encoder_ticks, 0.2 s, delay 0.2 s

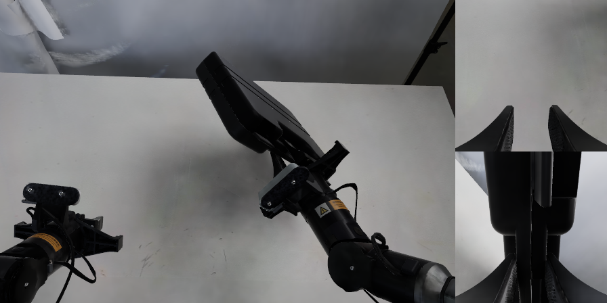R joints 48 86 -38 48 -40 -76, 346 -59 241, 92 34 -21, 39 -67 63, 21. L joints -6 57 -25 -3 26 3, 249 271 162, 65 -8 -76, -13 -99 0, 24. Camera 7 30 747, 56 1 -83, 1 -100 0
2598,3032,1618,2589,1594,1187,21,1985,2694,1758,2014,2340,2077,24

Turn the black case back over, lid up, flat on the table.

2586,3032,1627,2548,1603,1777,0,1985,2694,1758,2014,2340,2077,24
